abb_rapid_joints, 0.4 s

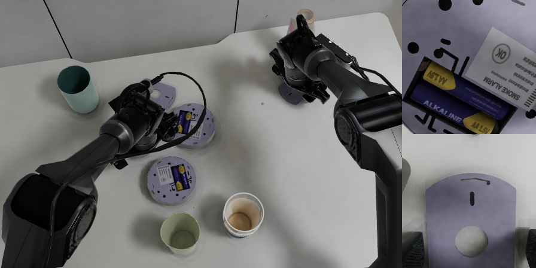R joints 7 135 -98 -20 54 77, 472 -305 14, 11 -24 -96, -87 -50 3, 72. L joints -35 130 -91 11 51 -68, 386 75 24, 12 9 -99, 43 -90 -2, 99. Camera 7 18 941, 39 -7 -92, -19 -98 0
T_ROB_R: MoveAbsJ [6.8,135.0,-97.5,-20.5,53.8,76.9], vmax, fine, tool0;
T_ROB_R: g_MoveTo 71.7;
T_ROB_L: MoveAbsJ [-34.5,129.9,-90.6,10.9,50.8,-68.0], vmax, fine, tool0;
T_ROB_L: g_MoveTo 98.7;

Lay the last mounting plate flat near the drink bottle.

T_ROB_R: MoveAbsJ [7.1,131.8,-98.6,-19.5,57.5,74.8], vmax, fine, tool0;
T_ROB_R: g_MoveTo 72.3;
T_ROB_L: MoveAbsJ [-36.4,125.5,-89.4,10.7,54.4,-69.1], vmax, fine, tool0;
T_ROB_L: g_MoveTo 99.8;
